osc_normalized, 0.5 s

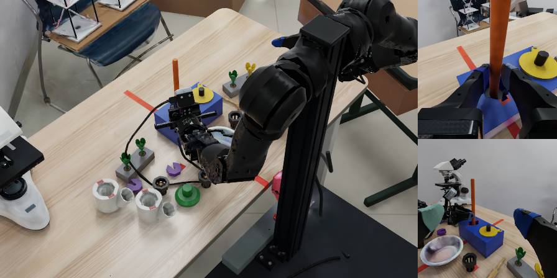R 231 -199 231, 71 67 24, 69 -73 0, 90. L 387 14 108, 85 -50 -18, -51 -86 -1, 15. Camera -372 735 1126, 45 -50 -74, -74 -67 0

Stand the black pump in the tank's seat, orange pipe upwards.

[0.000, 0.000, 0.000, 0.000, 0.000, 0.000, -0.80, -0.004, -0.005, -0.061, -0.004, 0.004, 0.000, 1.00]
